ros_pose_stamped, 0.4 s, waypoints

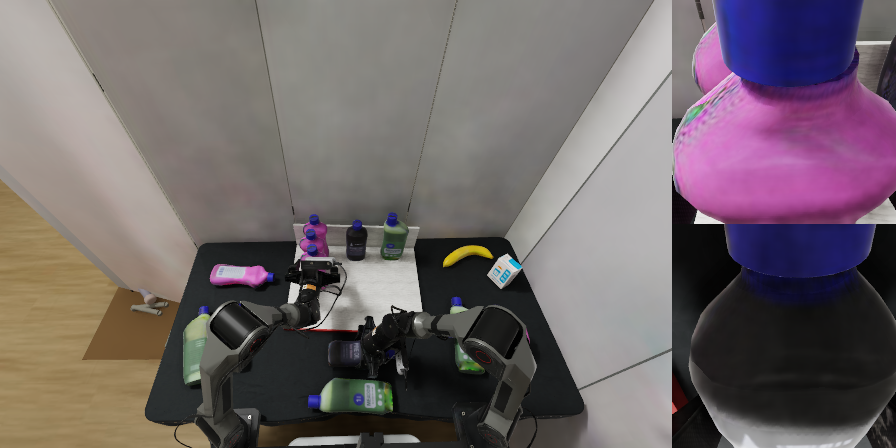R 193 -19 23, 1 39 -92, -100 2 0, 70. L 436 111 137, 93 -7 -36, -6 -100 2, 99. Camera -115 41 975, 65 0 -76, -2 -100 -2
right_pose: {position: {x: 0.1931, y: -0.0187, z: 0.0230}, orientation: {x: -0.686, y: 0.700, z: 0.141, w: 0.142}}
right_gripper: {position: 0.0702}
left_pose: {position: {x: 0.4361, y: 0.1111, z: 0.1373}, orientation: {x: 0.824, y: -0.021, z: 0.566, w: 0.026}}
left_gripper: {position: 0.0985}

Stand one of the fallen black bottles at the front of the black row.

right_pose: {position: {x: 0.1944, y: -0.0165, z: 0.0210}, orientation: {x: -0.686, y: 0.700, z: 0.141, w: 0.142}}
right_gripper: {position: 0.0291}
left_pose: {position: {x: 0.4290, y: 0.1146, z: 0.1126}, orientation: {x: 0.845, y: -0.029, z: 0.534, w: 0.021}}
left_gripper: {position: 0.0998}
